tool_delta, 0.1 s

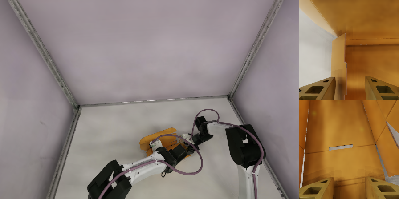R 160 870 407, -75 64 -18, -23 0 97, 32. L 3 811 330, -28 81 51, 93 9 36, 30. Camera 884, -2 73 68, 100 3 0

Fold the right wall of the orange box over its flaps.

R488495505503494500499 L503520498480498488501
